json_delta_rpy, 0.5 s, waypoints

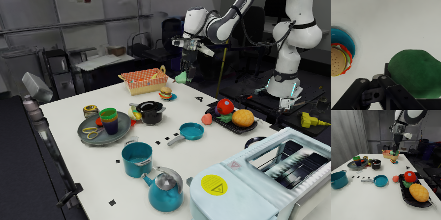R 526 -250 179, 7 -8 -99, 34 94 -5, 59. Camera 1254 546 622, -52 -69 -50, -80 60 -1

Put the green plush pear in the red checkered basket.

{"arm": {"position": {"x": 15.3, "y": -225.4, "z": 1.5}, "rotation": {"roll": -2.0, "pitch": -1.9, "yaw": -0.8}, "grip": 0.22}}
